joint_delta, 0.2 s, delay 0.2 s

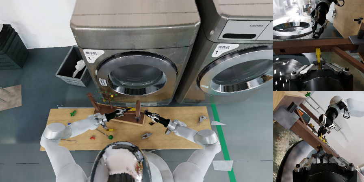R joints -12 50 -83 55 -46 -25 79, 478 -100 314, 42 88 23, -69 14 71, 25. L joints -2 -50 93 -67 31 -16 -56, 511 27 316, 37 -93 -3, -1 3 -100, 6. Camera 41 -41 1491, 47 1 -88, -3 -100 -2

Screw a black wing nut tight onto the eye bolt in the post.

R500500500500500500500475 L506499499505508508487494
